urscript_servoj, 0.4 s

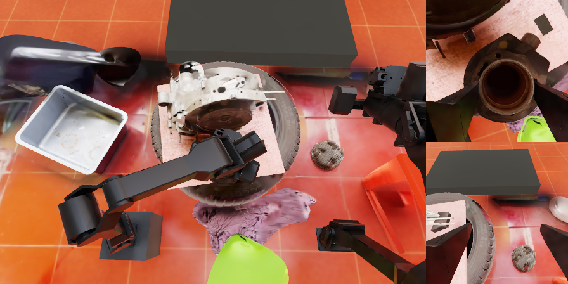R joints -1 69 74 -45 -1 1, 347 -313 492, 76 0 -65, -2 -100 -2, 86. L joints -61 97 77 -55 -14 -41, 210 13 328, 33 -9 -94, -32 -95 -2, 57. Camera 4 46 1007, 36 0 -93, 2 -100 1
servoj([-0.0134, 1.2043, 1.2840, -0.7859, -0.0113, 0.0204]) # right
rq_move(0) # right
servoj([-1.0703, 1.6989, 1.3411, -0.9642, -0.2483, -0.7091]) # left
rq_move(86) # left

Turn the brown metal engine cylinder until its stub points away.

servoj([-1.1014, 1.8282, 1.5219, -1.1513, -0.3557, -1.2345]) # left
rq_move(128) # left
